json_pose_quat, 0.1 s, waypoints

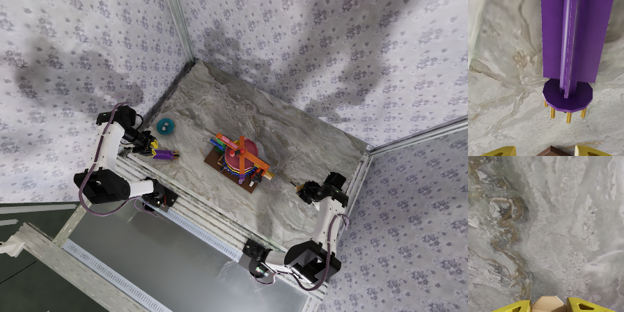R 359 -306 67, 7 24 -97, -97 23 -1, 15. L 169 387 132, -3 -32 -95, 87 45 -18, 26. Camera 168 -44 942, 20 11 -97, 50 -87 0
{"right": {"position": [0.359, -0.306, 0.067], "rotation": [0.102, -0.617, 0.776, 0.075], "gripper": 0.015}, "left": {"position": [0.169, 0.387, 0.132], "rotation": [0.071, 0.502, 0.849, -0.148], "gripper": 0.026}}

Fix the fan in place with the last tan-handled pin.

{"right": {"position": [0.359, -0.306, 0.068], "rotation": [0.104, -0.617, 0.776, 0.076], "gripper": 0.000}, "left": {"position": [0.182, 0.384, 0.096], "rotation": [0.084, 0.515, 0.846, -0.113], "gripper": 0.027}}
